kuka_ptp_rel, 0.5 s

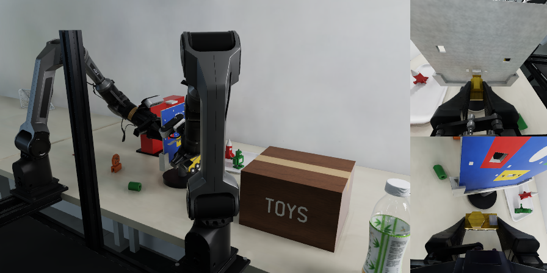R joints 41 86 -38 6 14 -49, 252 -73 111, 41 38 -83, 91 -17 37, 62. L joints -6 112 -52 96 -66 -40, 315 63 141, 7 -92 -39, -100 -8 0, 25. Camera -507 -614 491, 79 52 -31, 55 -84 0

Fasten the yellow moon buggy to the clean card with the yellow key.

R: PTP_REL {A1 -13.66, A2 10.44, A3 -18.25, A4 25.25, A5 21.66, A6 -30.80}
R: GRIP(20.4)
L: PTP_REL {A1 0.05, A2 0.09, A3 -0.25, A4 0.08, A5 -0.04, A6 -0.14}
L: GRIP(0.0)
